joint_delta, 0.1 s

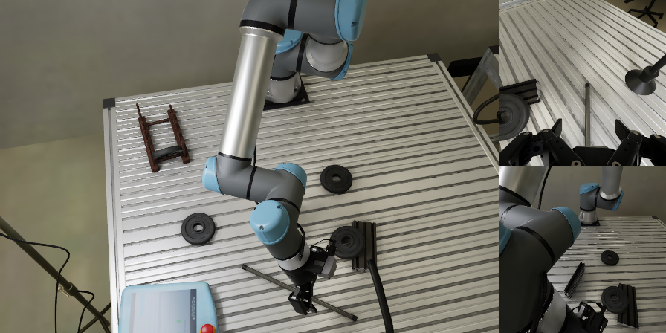R joints 62 -56 95 -134 -61 101, 709 -83 60, 29 37 -88, 78 -62 0, 87. Camera 997 -316 1126, -53 12 -84, 22 98 0

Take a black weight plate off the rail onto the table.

R499496500501501499501
